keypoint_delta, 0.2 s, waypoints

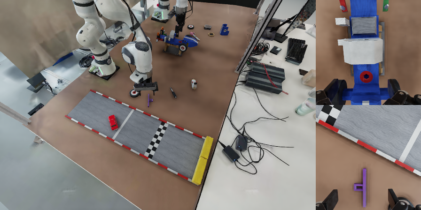R -86 754 588, -2 100 -7, -100 -2 -5, 88. L 173 691 1207, 2 100 0, 42 -1 91, 87. Camera 869, -1 83 56, 100 2 0

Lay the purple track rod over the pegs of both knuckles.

R495527494499501515499502518 L500500500502500504498500496
